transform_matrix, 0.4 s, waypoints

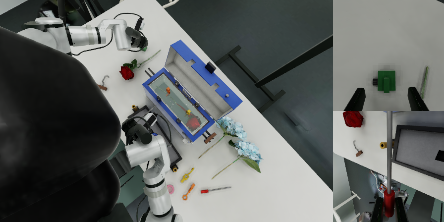R 119 31 199, -10 55 -83, 10 -82 -56, 14. L 422 456 82, 45 28 -85, 54 -84 1, 61. Camera 202 -124 894, 12 18 -98, 82 -58 0
right matrix: 0.990 0.104 -0.098 0.119 0.141 -0.822 0.552 0.031 -0.023 -0.561 -0.828 0.199; gripper: 0.014
left matrix: 0.711 0.544 0.446 0.422 0.467 -0.839 0.279 0.456 0.526 0.010 -0.850 0.082; gripper: 0.061

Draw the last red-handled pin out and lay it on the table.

right matrix: 0.969 0.112 -0.221 0.108 0.202 -0.874 0.442 -0.090 -0.143 -0.473 -0.869 0.141; gripper: 0.000
left matrix: 0.711 0.544 0.446 0.422 0.467 -0.839 0.279 0.456 0.526 0.010 -0.851 0.082; gripper: 0.062
